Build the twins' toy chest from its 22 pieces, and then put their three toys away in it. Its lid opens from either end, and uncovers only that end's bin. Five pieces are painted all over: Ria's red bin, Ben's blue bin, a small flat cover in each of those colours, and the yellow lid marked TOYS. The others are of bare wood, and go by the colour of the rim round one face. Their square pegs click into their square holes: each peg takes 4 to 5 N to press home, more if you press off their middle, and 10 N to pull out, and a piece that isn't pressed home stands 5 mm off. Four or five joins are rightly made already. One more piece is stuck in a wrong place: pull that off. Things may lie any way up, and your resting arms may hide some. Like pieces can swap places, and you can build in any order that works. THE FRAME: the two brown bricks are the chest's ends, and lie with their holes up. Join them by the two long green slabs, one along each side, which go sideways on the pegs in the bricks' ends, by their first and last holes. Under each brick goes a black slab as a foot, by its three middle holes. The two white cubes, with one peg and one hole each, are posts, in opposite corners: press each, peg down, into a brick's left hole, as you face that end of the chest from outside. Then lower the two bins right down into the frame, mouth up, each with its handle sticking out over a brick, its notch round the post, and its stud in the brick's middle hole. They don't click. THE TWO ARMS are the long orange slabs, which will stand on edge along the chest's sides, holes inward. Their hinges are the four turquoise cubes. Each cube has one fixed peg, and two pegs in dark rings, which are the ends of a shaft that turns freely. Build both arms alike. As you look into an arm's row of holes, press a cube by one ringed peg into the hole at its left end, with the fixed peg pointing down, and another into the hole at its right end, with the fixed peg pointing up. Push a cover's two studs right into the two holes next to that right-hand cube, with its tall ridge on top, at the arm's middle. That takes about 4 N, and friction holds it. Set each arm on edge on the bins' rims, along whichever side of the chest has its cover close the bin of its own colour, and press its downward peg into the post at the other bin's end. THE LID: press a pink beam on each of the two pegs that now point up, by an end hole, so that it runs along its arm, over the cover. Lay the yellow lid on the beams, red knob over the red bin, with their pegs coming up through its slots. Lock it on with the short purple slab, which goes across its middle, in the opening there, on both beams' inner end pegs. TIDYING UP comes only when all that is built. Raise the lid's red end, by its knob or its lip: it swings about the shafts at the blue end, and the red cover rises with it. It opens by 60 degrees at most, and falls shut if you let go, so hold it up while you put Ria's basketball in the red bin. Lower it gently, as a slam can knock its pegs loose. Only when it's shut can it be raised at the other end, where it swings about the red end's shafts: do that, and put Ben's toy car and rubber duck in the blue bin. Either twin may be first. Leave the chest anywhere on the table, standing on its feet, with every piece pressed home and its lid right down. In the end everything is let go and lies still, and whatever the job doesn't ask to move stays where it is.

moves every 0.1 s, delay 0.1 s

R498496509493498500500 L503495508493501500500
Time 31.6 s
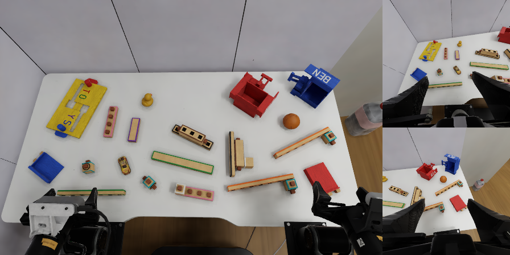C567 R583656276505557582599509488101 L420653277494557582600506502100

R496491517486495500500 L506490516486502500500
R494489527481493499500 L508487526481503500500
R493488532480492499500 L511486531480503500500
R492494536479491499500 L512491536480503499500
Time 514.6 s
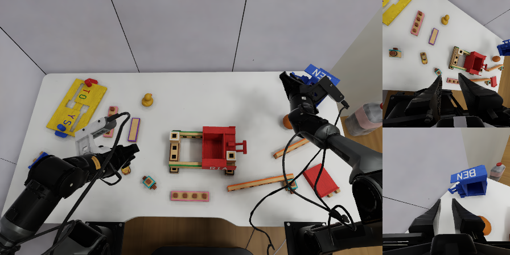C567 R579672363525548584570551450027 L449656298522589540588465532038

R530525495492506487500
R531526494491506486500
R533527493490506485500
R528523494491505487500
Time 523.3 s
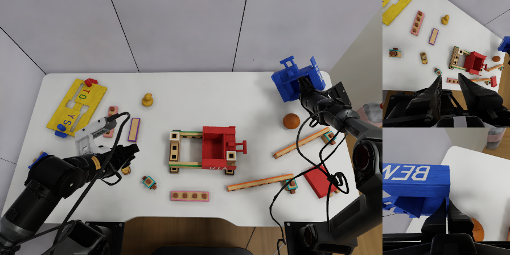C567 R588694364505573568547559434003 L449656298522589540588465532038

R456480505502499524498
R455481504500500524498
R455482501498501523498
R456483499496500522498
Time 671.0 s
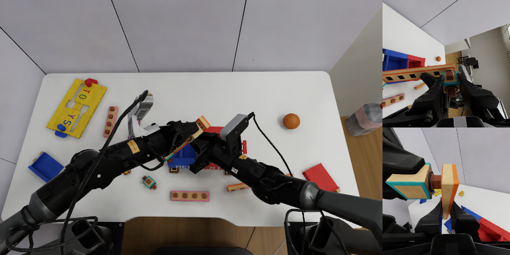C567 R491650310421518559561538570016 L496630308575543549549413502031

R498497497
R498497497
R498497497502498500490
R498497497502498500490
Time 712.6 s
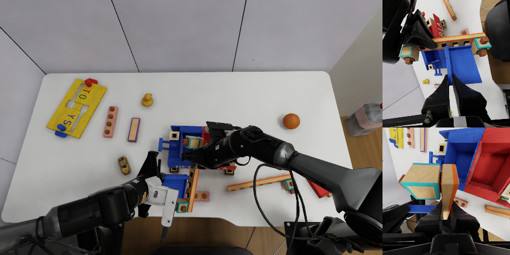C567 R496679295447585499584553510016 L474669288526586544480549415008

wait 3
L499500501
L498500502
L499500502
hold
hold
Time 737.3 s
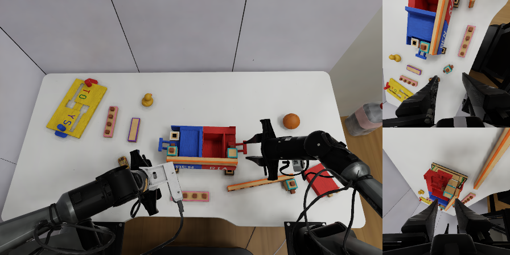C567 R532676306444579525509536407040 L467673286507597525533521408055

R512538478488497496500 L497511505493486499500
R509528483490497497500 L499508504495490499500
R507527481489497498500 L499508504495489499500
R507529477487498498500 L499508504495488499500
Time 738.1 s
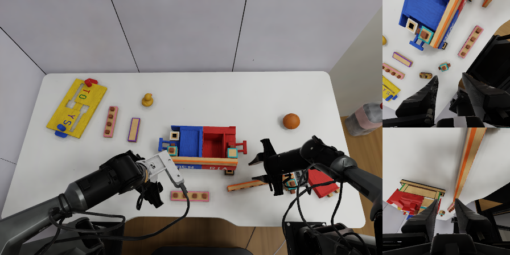C567 R539695295449586504514513402040 L464678288503599515556511418055

R505522474487498499500 L497509504494486499500
R503513482492499500500 L497510505493484498500
R500505490496499500500 L497511505492482498500
R499502494 L496513506491478498500
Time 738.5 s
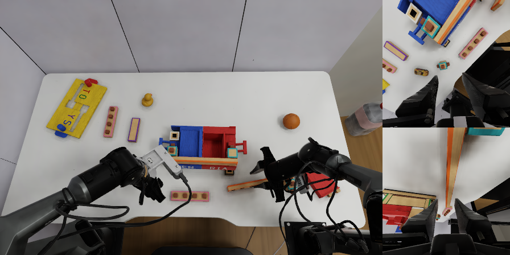C567 R540700289451587495516503401040 L463680288502600509569505427055

R499502495 L496513506491477498500
R500502495 L496513506491477498500
R500502495 L496513506491477498500
R500501495 L496512506491477498500
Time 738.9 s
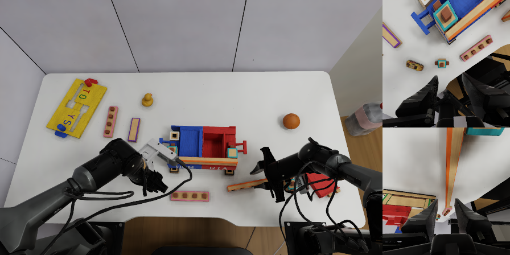C567 R540700289451587494515503401040 L461684289503600499585497447055

R500501495 L496512506491477498500
R500501495 L496512506491477498500
R499501495 L496513506491477498500
R499501495 L496513506490476498500
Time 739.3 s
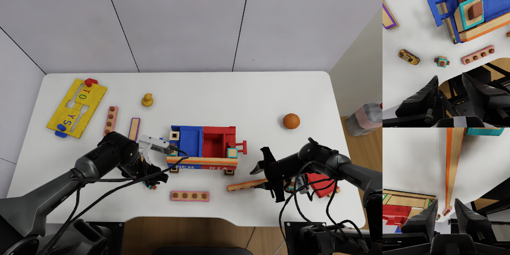C567 R540700289451587494515503401040 L459687290506599490595491470055

R499501495 L495512506490476499500
R500501495 L495512506490477499500
R500501496 L495512505490477499500
R500501495 L495513505490477499500
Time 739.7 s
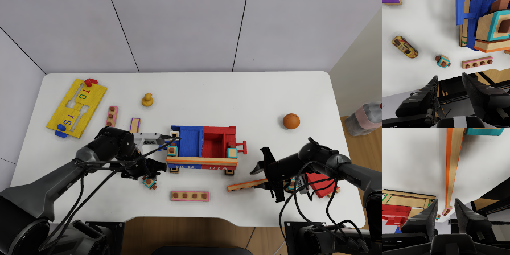C567 R540700289451587494515503401040 L457690292511598482599488497055

R500501495 L495513505490477499500
R500501495 L494513504490477499500
R499501495 L494513504490477499500
R499501495 L494513504490477499500
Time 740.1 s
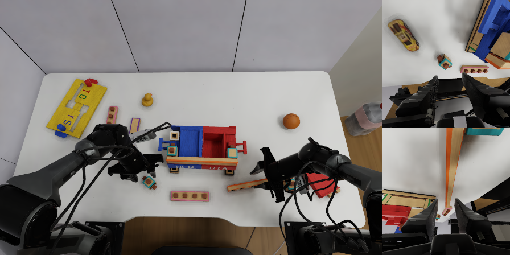C567 R540700289451587494515502401040 L456694293518595476596488523055

R500501495 L494514503489477499500
R500501496 L494514502489477499500
R500501496 L493514501489478500500
R499501495 L495511500492484500500
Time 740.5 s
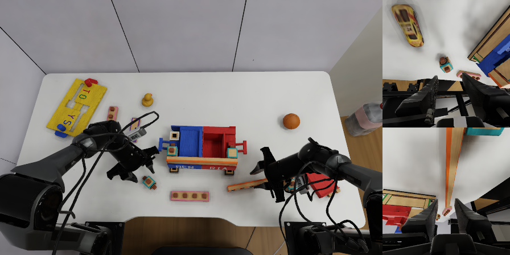C567 R540700289451587494515502401040 L454697294526592472587490548055

R499501495 L495511499492486500500
R500501496 L495511498492486500500
R500501496 L494511498491485500500
R500501496 L494511497490485500500
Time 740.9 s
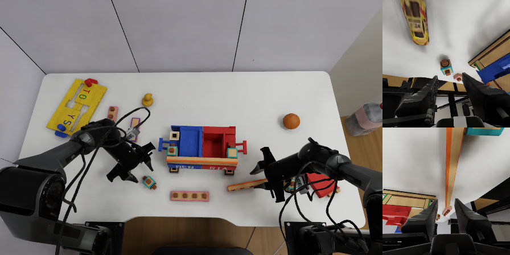C567 R540700289451587494515502401040 L453699295531590469578494562055

R499501495 L494512496490484500500
R499501495 L496510496492488500500
R500501496 L497507495494493500500
R500501496 L498506495496497500500
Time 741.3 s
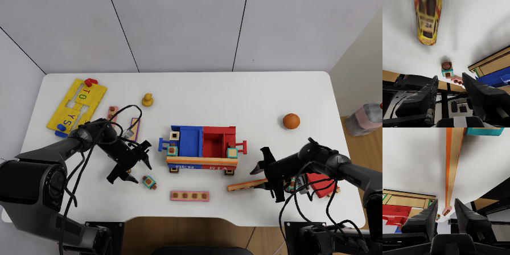C567 R540700289451587494515502401040 L452701296536588468569498572055

R500501496 L498505495497498500500
R499501495 L498504495498498500500
R499501495 L498504495
R500501496 L497504495
R500501496 L497504495
R500501496 L497504495
R499501495 L498504495
R499501495 L498504495
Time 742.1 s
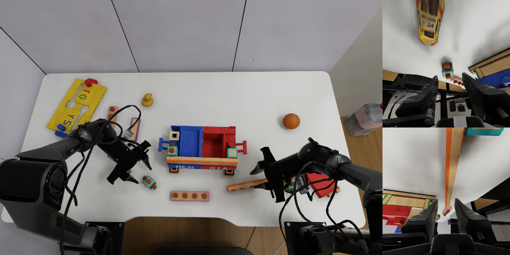C567 R540700289451587494515502401040 L452702295537587467568499574055

R500501496 L498503496
R500501496 L499503497
R500501496 L499502497
R499501495 L499502497
R499501495 L499502497
R500501496 L499502497
R500501496 L499502497
R500501496 L499502497
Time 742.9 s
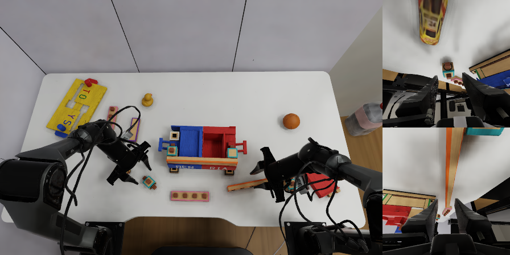C567 R540700289451587494515502401040 L452702295537587467567500574055

R499501496 L499502498
R499501495 L499502499
R500501496
R500501496
R500501497
R500501497
R500501497
R500501497
R499501497
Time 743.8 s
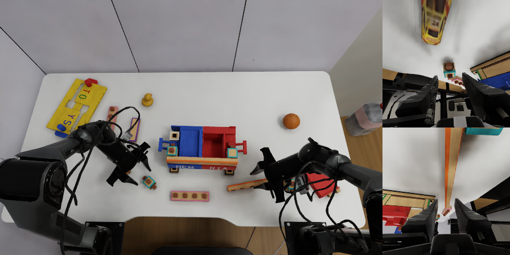C567 R540700289451587494516502401040 L451702294537587467567500575055

R500500497
R495507496 L504507497
R491513495 L506513495500501500500
R492513496500499499500 L506512495
R493512500 L506511496
R495512502 L507510496
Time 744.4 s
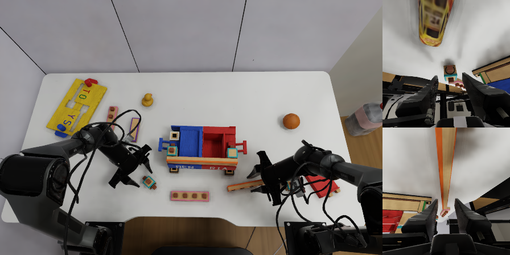C567 R538703286450586491517499401040 L452706293537587467566501575055

R495512502 L506510495
R496511502 L506509496
R496510502 L505508496
R497509501 L505508497
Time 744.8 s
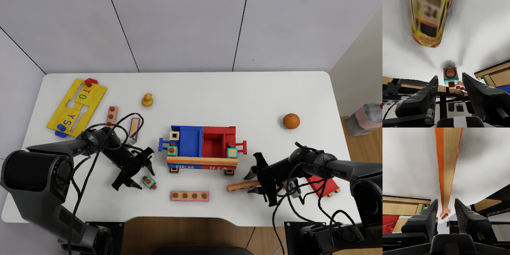C567 R536707286451587491517500401040 L453709292537587467566501575055

R498509501 L505507497
R498507501 L504505497
R499506501 L504504497
R500504501 L503502498
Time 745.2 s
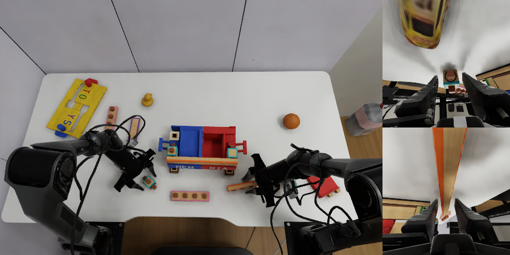C567 R535709286451587491517500401040 L454711291537587467566501575055

R501503501 L502501498
R502503501501501499460 L502500499500501500460
R502502501501500499460 L502500499500501500460
R502502501501500499475 L502500499500501500460
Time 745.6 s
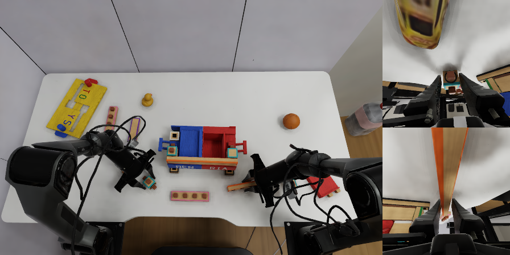C567 R534709286450586492517500401021 L455712291537587467566500575036

R502502502501501498486 L502500499500501500471
R502502501501500498486 L502500499500501500471
R502502501501500499486 L502500499500501500471
R502502502
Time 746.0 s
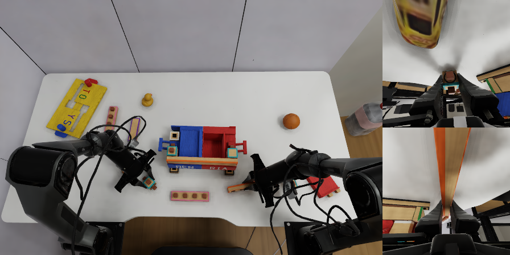C567 R534709286450586492517500401016 L455712291537587467566500575031

R502502501
R502502501
R502502501
R502502501
R502502501
R502502501
R502502501
